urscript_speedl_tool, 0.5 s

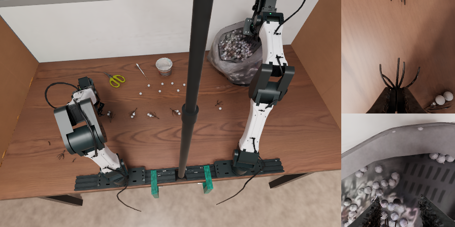R 366 592 797, 13 68 72, 98 0 -17, 33. L -386 805 456, -35 93 12, 29 -1 96, 1. Camera 879, -2 86 51, 100 2 0

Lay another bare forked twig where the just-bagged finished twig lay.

speedl(in_tool([0.000, 0.000, 0.000, 0.00, 0.00, 0.00]), a=5) # right
rq_move(163) # right
speedl(in_tool([-0.115, 0.071, -0.050, -0.21, 0.00, 0.58]), a=5) # left
rq_move(255) # left
